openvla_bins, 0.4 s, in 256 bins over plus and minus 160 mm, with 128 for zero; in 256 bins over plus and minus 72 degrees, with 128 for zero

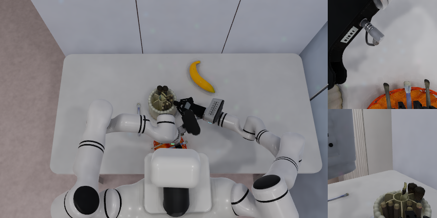R 49 -25 1222, -86 -32 40, 45 -83 31, 0. L 60 148 1228, 16 28 95, 36 88 -32, 20. Camera 1269, 0 -35 -94

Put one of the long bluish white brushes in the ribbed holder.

127 130 135 128 128 128 0 131 129 134 128 129 128 0
